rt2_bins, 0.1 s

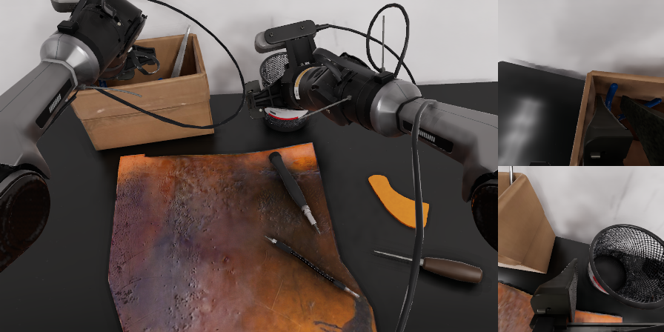R 587 -37 67, 72 22 -66, 29 -96 1, 99. L 597 247 108, 53 34 -78, 30 -93 -20, 31. Camera 40 30 575, 61 -1 -79, -4 -100 -2

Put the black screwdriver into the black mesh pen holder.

0 128 128 128 128 128 128 0 128 128 128 128 128 128 174
